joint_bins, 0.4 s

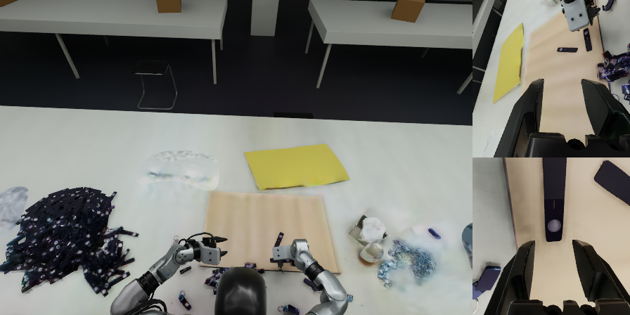R joints -67 -55 59 10 -10 30 70, 326 -198 33, 14 -1 -99, 99 6 14, 37. L joints -40 91 -20 -30 -41 4 -36, 275 75 218, 42 -79 -45, -77 -5 -63, 37. Camera -101 22 1073, 68 4 -73, 8 -100 2

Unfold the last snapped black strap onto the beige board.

127 126 127 127 128 128 130 119 128 128 128 128 128 128 128 118
